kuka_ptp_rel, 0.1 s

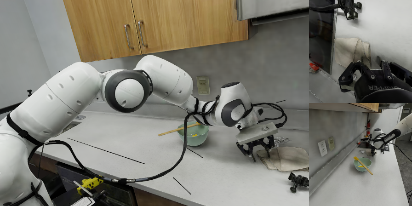R joints -11 61 -4 -69 -12 145 -46, 785 -214 19, 20 -24 -95, -66 68 -31, 55. Camera 105 -549 557, 51 80 -32, 80 -58 -17

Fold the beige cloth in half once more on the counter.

PTP_REL {A1 0.00, A2 0.35, A3 -0.02, A4 0.24, A5 0.00, A6 0.15, A7 0.02}
GRIP(54.6)
